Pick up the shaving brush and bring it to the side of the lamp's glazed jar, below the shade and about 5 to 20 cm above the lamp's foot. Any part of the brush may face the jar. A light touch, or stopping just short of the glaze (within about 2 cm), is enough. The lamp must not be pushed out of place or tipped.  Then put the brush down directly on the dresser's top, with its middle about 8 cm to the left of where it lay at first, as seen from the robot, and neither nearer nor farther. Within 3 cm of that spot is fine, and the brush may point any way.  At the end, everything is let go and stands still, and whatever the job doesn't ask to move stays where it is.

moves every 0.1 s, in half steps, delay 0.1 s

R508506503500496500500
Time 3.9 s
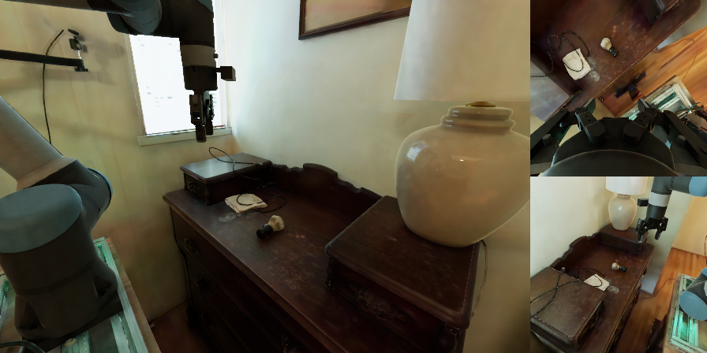C521 R466525387500600501503501400085

R531526510500488500500
R562554517500476500500
R588586522500466500500
R604614524499456501500
R609638525499450501500
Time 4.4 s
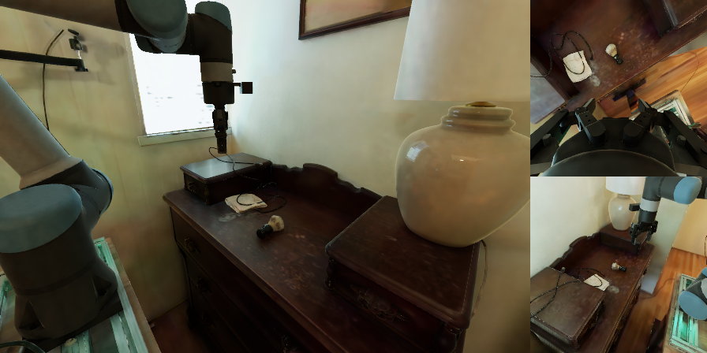C521 R478536391500600501520501402085

R604656522499446501500
R591666514499446501500
R575666507499446501500
R555654501499450501500
R538634497499458501500
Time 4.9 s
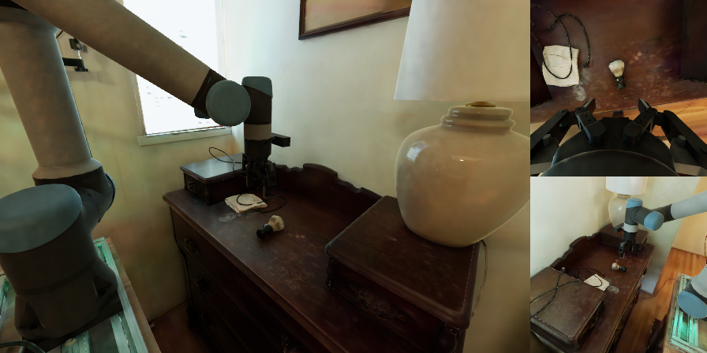C521 R501570395501600501558500419085

R523606495499468501500
R510570493499480501500
R500534494499492501500
R495512494
R493506495
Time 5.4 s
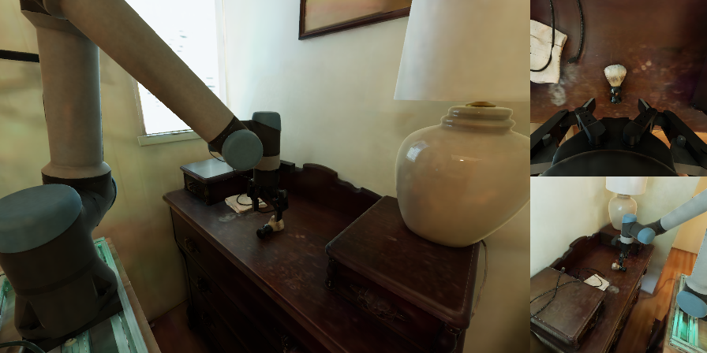C521 R506587395501600500573499431085

R494506497
R494506497
R494504497
R496502498
hold
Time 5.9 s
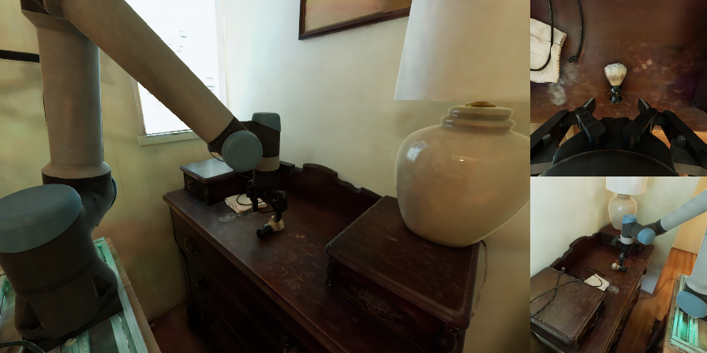C521 R505587395500600500573500431085

hold
hold
R499512501500500500471
R498524504500500500471
R500534506500500500472
R500534508500498500486
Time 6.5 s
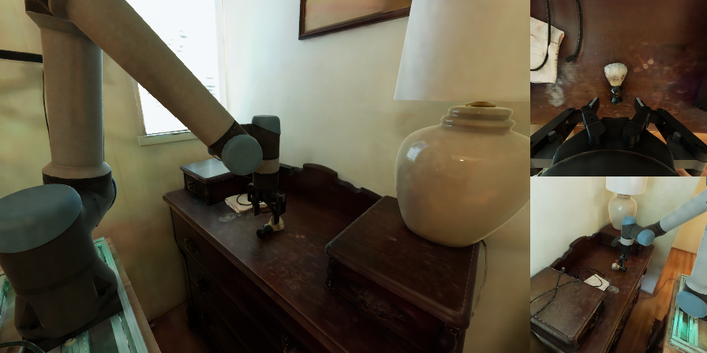C521 R505590395500600500573500431063

R498522507
R498522507
R498524507
R498534510
R498532510
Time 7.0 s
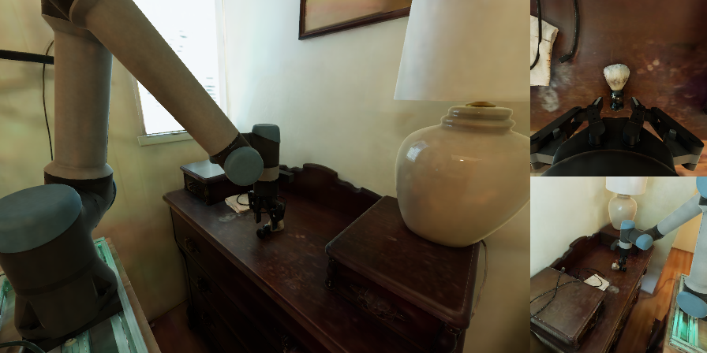C521 R505596396500600500573500432056

R498522507
R498516504
R497516503
R497520503
R499522501
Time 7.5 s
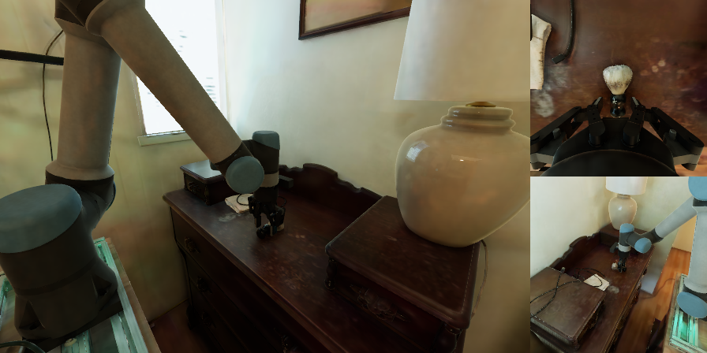C521 R505600397500600500573500432056

R499512501
R499506501
R499496501500500503460
R499494501500500503460
R500492503500500500460
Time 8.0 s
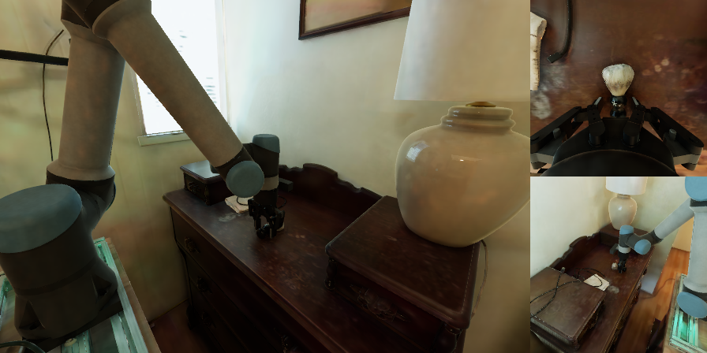C521 R505602397499600500573500432048

R503490503500500497460
R503490503501500499468
R501490501500500500468
R503490503500500500468
R503488503
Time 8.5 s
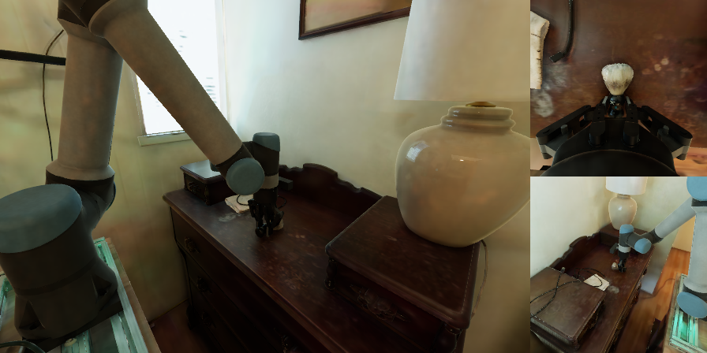C521 R505601397499600499573500432032

R504478504
R504468504
R504462504
R504466504
R504476504
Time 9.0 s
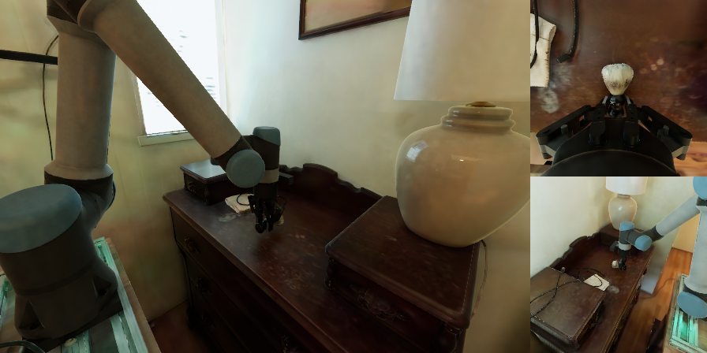C521 R505597397499600499573500431032

R504488504
R504494504
R504494504
R504494504
R504494504
R503496503
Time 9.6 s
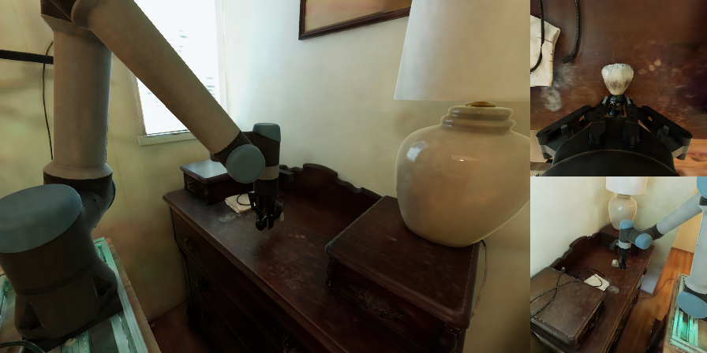C521 R505595397499600499573500431032

hold
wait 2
R516494496503506494490
R557476486505520482490
R613446467510540464490
R657414443514560447490
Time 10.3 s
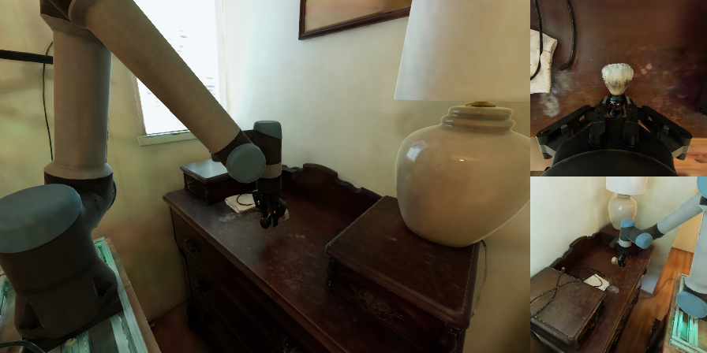C521 R511592396507600501567497426031

R680382419520574436469
R681360396524578432469
R664348383529576430469
R633352381528566436490
R595374399523552449490
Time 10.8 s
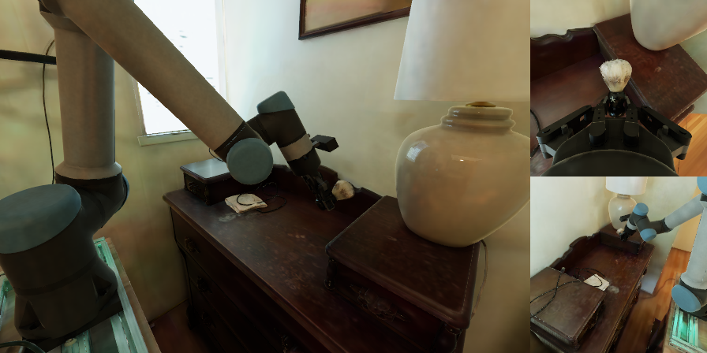C521 R549563376555583500513492401031

R555416430516534467490
R524462464505516485490
R506490486502506496490
R502500493
R502500496
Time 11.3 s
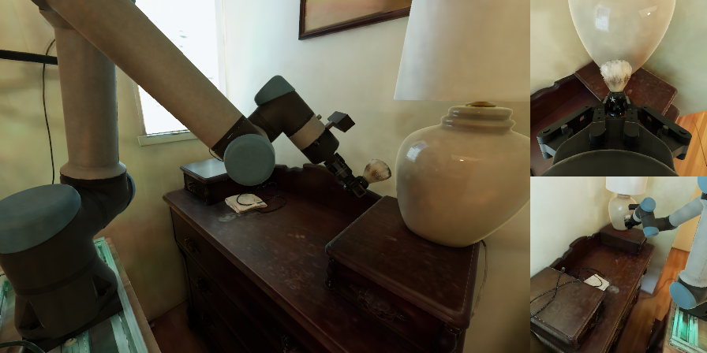C521 R559549366570571495493500400031

R502500496
R502500496
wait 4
R504502499
R507502499
R510502499
R510502499
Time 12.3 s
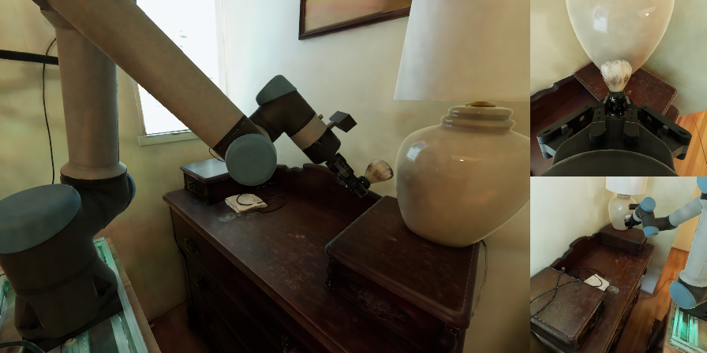C521 R560549365570571495492500400031

R509502498
R509502498
R507504499
R507504502
R506504500
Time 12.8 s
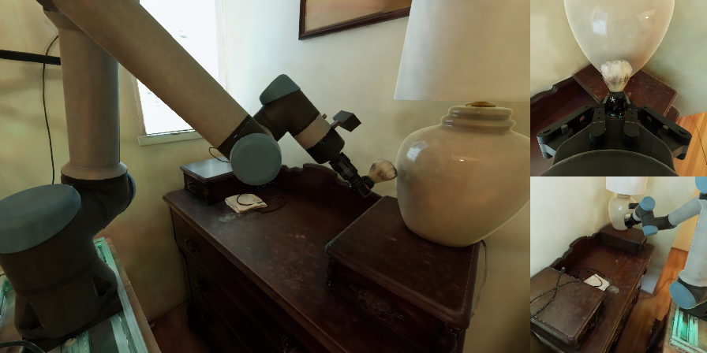C521 R562549365570571495492500400031

R506504500
R506504500
R507504502
R507502502
R506504500
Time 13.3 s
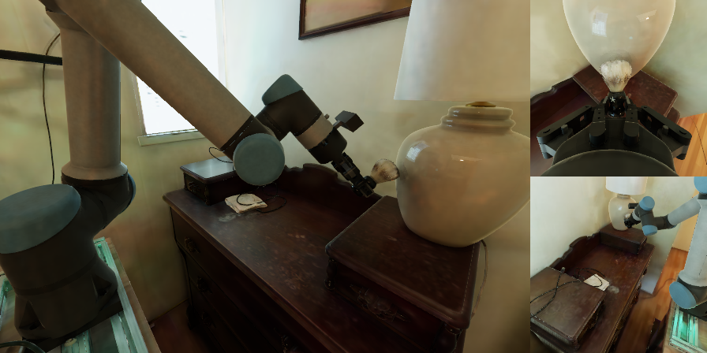C521 R563549364570571495492500400031

R506504500
R506504500
R507504502
R504504502
R503504500
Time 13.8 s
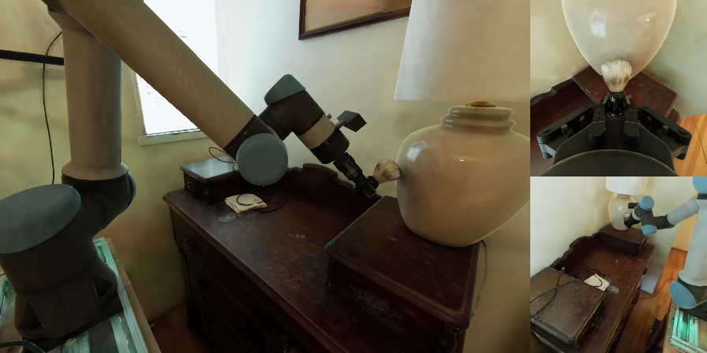C521 R564549364570571494492500400031

R500504500
R501504501
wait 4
R488514516498494504490
R458550560496484520490
R409600616493468536490
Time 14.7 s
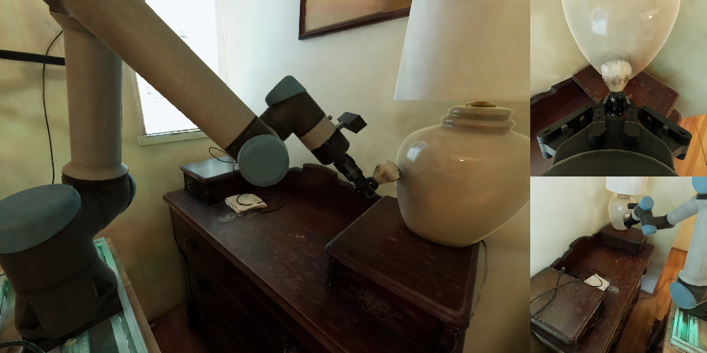C521 R563551366569572496494500400031

R351640661488454555490
R299660674486444565490
R358604611490462545490
R337600595490460545490
R308602586485456549490
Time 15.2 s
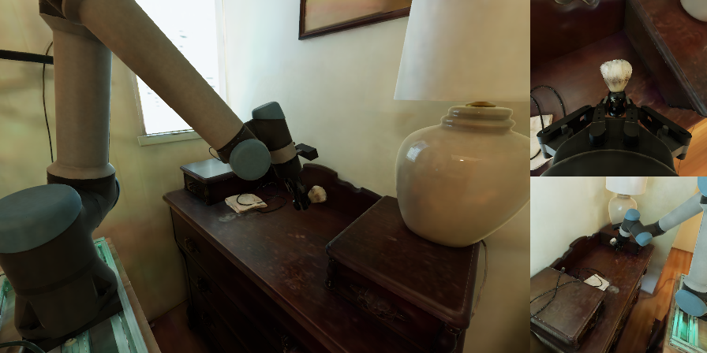C521 R532577396536593506528496404031

R331586573487462542490
R349564549487468536490
R361554532487472533490
R361552529487472531490
R436524510494488514490
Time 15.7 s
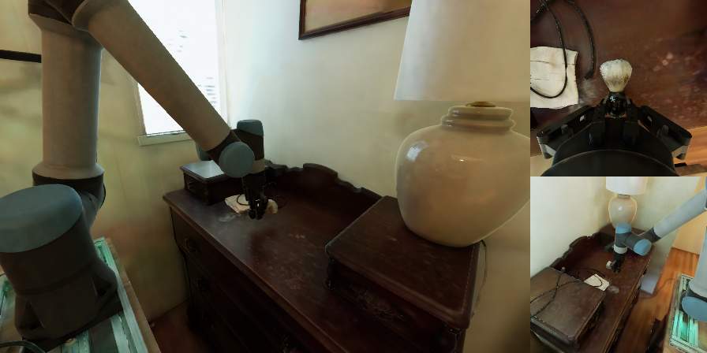C521 R495595410503600501554499416031

R482506501
R494502500
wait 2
R499504499
R499506499
R499508499
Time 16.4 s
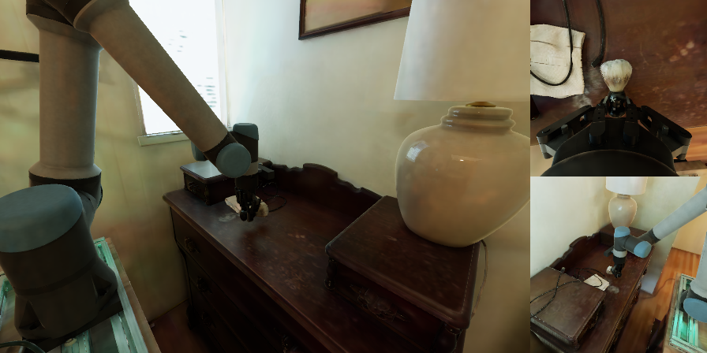C521 R490597411500600500557500418031

R497508500
R499508499
R499508499
R499508499
R499508499
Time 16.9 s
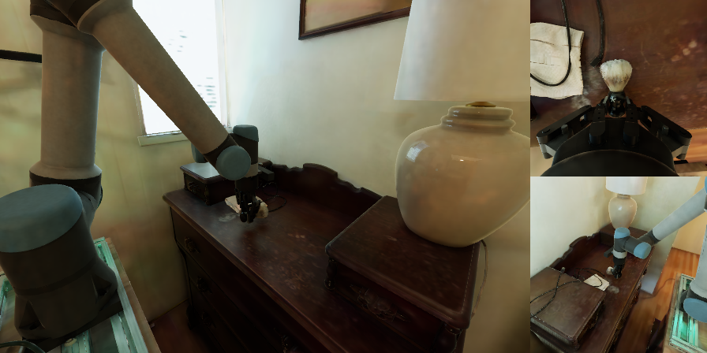C521 R490598411500600500557500418031

R499508499
R499508499
R499508499
R499508499
R499508499
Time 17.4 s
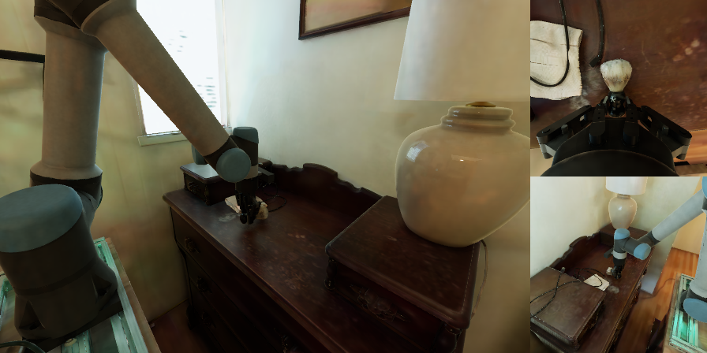C521 R490599411500600500557500418031

R499508499
R499508499
R499506499
hold
hold
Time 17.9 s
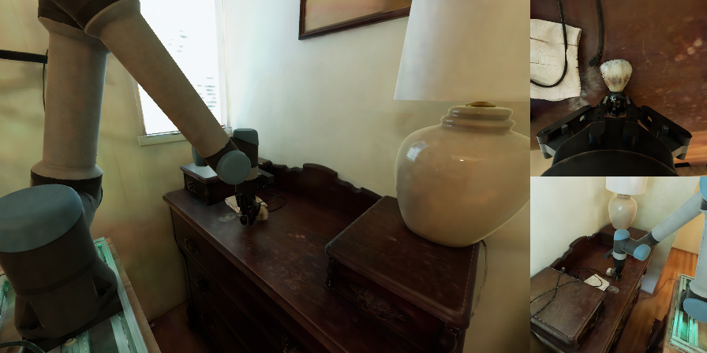C521 R490601411500600500557500418031

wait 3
R500500500500500500540
R500498500500500500540
R500498500500500500540
R500496500500500500540
R500484500500500500536
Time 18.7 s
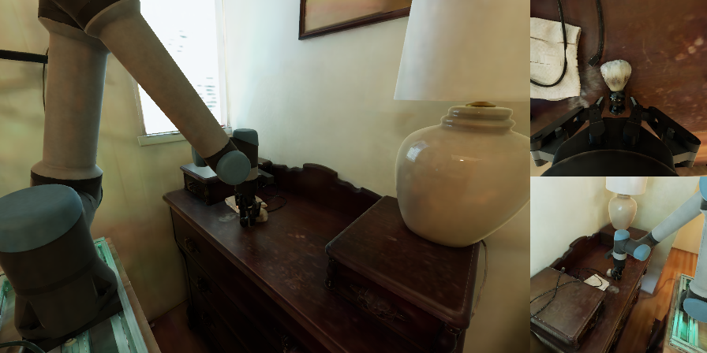C521 R489601411499600500557500418055

R500472500500500500524
R501464501501500499512
R504462502
R504462502
R504462502
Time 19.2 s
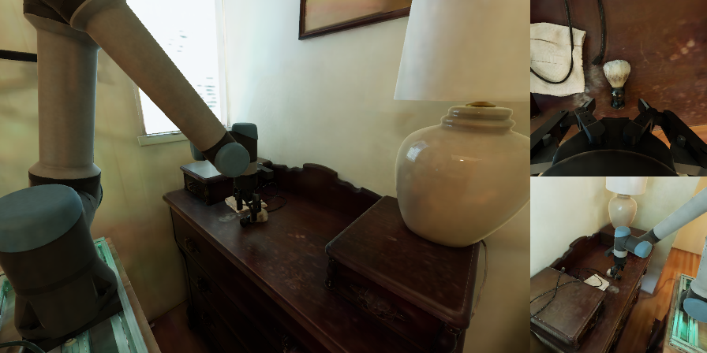C521 R489595410499600500557500418085

R504462502
R506462503
R506460503
R506460503
R504460502
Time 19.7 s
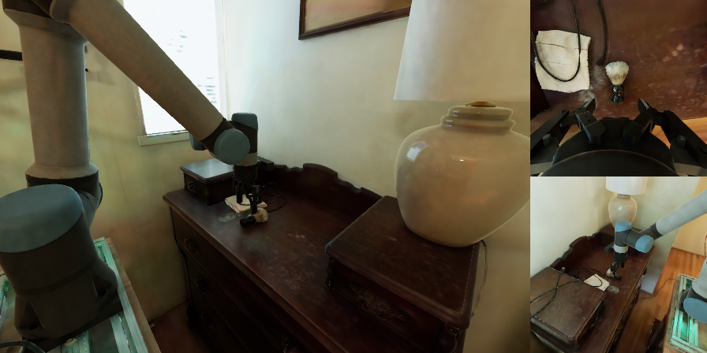C521 R489588410499600500557500418085

R504460502
R504460502
R506460503
R504474502
R504486502
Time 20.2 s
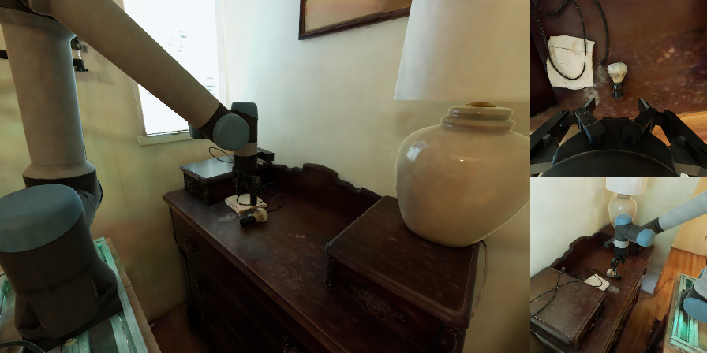C521 R489581410499600500557500418085

R504494502
R504494502
R503494503
R501496501
hold
hold
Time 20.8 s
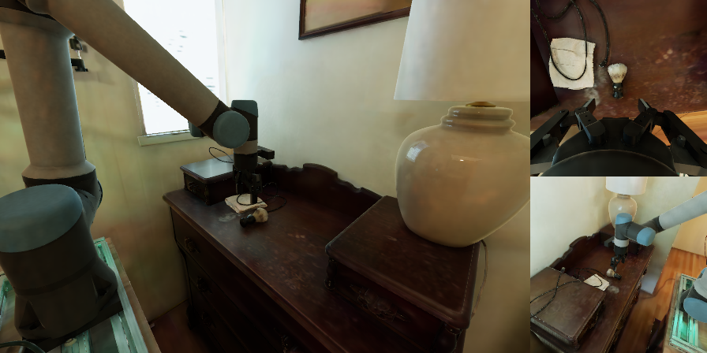C521 R489580411500600500557500418085

hold
hold
hold
hold
hold
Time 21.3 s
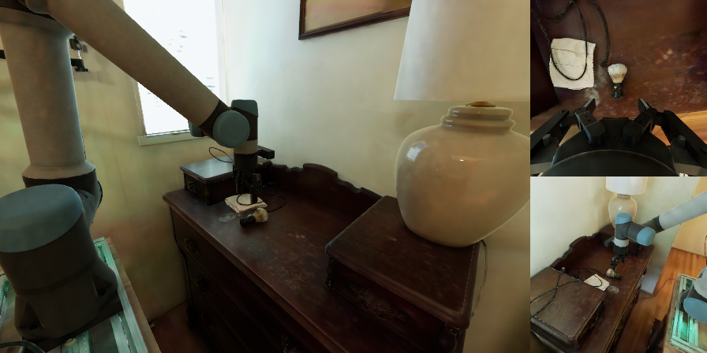C521 R489580411500600500557500418085

hold
hold
hold
hold
hold
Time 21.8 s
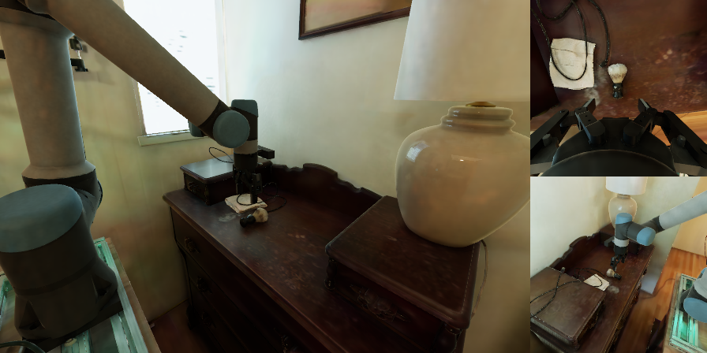C521 R489580411500600500557500418085

done
